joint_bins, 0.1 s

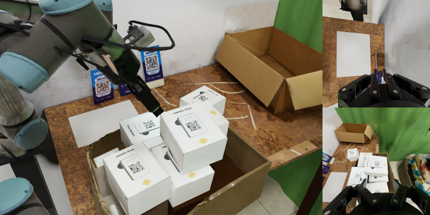R joints -72 -53 -112 -77 81 -165, 372 -285 436, 50 0 -87, 0 -100 1, 87. L joints -65 -83 -119 -63 101 26, 426 334 199, -1 21 -98, -1 98 21, 22. Camera 149 -797 854, 35 71 -61, 90 -44 0

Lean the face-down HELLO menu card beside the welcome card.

128 128 128 128 128 128 254 127 128 126 133 134 127 76
